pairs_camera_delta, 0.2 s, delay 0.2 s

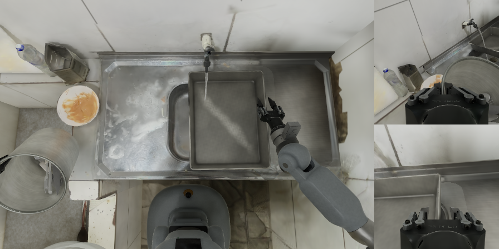R 315 -104 965, -11 -74 67, 99 -3 12, 44. L -499 95 647, 41 -64 64, 78 62 12, 10. Camera 1423, 0 -18 -98

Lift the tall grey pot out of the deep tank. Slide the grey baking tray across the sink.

R: position x=+0 y=+2 z=-7 rotation rx=+0.1 ry=+0.2 rz=-0.1 | L: position x=+49 y=-11 z=-4 rotation rx=+0.0 ry=+1.8 rz=+6.2 grip=-10
